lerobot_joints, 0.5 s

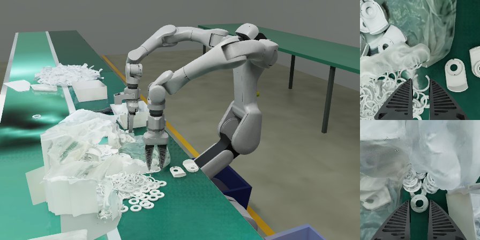R joints 18 -51 -125 -84 154 -45 -47, 536 -287 24, 10 -2 -100, -10 -100 1, 46. L joints -26 41 135 -92 -33 24 -54, 547 235 47, 3 -1 -100, -98 20 -4, 42. Camera 968 1682 810, -33 -88 -34, -94 35 0
{"right_j1.pos": 17.8, "right_j2.pos": -50.5, "right_j3.pos": -124.9, "right_j4.pos": -83.8, "right_j5.pos": 153.6, "right_j6.pos": -45.3, "right_j7.pos": -46.7, "right_grip.pos": 38, "left_j1.pos": -26.3, "left_j2.pos": 40.8, "left_j3.pos": 134.8, "left_j4.pos": -91.5, "left_j5.pos": -32.7, "left_j6.pos": 24.2, "left_j7.pos": -54.3, "left_grip.pos": 35}

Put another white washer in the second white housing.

{"right_j1.pos": 24.7, "right_j2.pos": -54.0, "right_j3.pos": -125.3, "right_j4.pos": -92.8, "right_j5.pos": 139.7, "right_j6.pos": -57.6, "right_j7.pos": -36.4, "right_grip.pos": 28, "left_j1.pos": -31.3, "left_j2.pos": 56.6, "left_j3.pos": 135.9, "left_j4.pos": -96.1, "left_j5.pos": -35.5, "left_j6.pos": 39.7, "left_j7.pos": -56.1, "left_grip.pos": 26}
